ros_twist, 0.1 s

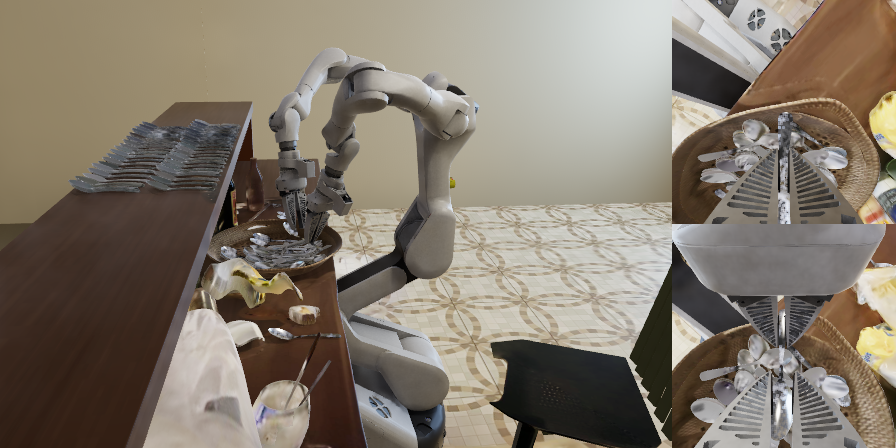R 428 -9 158, -8 26 -96, 76 64 11, 26. L 390 40 126, 29 -19 -94, 76 64 10, 11. Camera 488 1785 814, -10 -93 -34, -99 10 0

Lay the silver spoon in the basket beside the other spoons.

right_twist: {linear: {x: -0.003, y: 0.004, z: -0.004}, angular: {x: 0.00, y: 0.00, z: 0.00}}
right_gripper: {position: 0.028}
left_twist: {linear: {x: 0.001, y: 0.001, z: 0.004}, angular: {x: 0.00, y: 0.00, z: 0.00}}
left_gripper: {position: 0.005}
